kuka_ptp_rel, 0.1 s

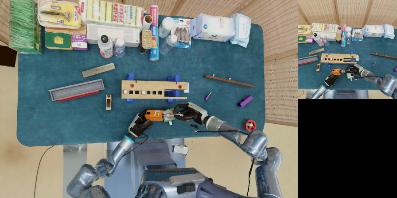R joints 37 -110 88 -123 50 93 -65, 312 -9 226, 6 100 -3, 63 -6 -77, 12, tips -15 100 109, -35 112 138, -40 78 98, -55 78 85, -68 79 71. L joints -27 -116 18 -60 89 82 -136, 298 83 147, 41 -41 81, 76 -34 -56, 35, tips -6 96 119, 12 124 148, 17 79 86, 33 80 75, 51 81 70. Camera 352 246 948, 4 -20 -98, -1 -98 20

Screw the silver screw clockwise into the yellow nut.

R: PTP_REL {A1 3.93, A2 0.87, A3 2.23, A4 4.78, A5 4.95, A6 3.64, A7 7.09}
R: GRIP(0.0)
L: GRIP(0.0)
